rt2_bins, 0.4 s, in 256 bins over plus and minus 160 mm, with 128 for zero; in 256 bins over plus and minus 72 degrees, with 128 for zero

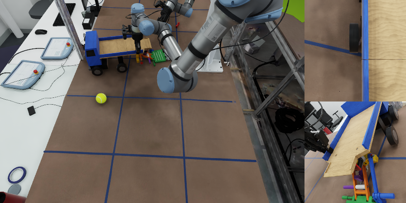R 385 -167 177, 46 72 -52, 42 -70 -58, 87. L 520 101 167, 7 -3 -100, 22 -97 4, 27. Camera 379 1118 998, 2 -57 -82, -100 -3 0

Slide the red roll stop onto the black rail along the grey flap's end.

0 128 128 128 128 128 128 1 126 129 156 128 128 128 175
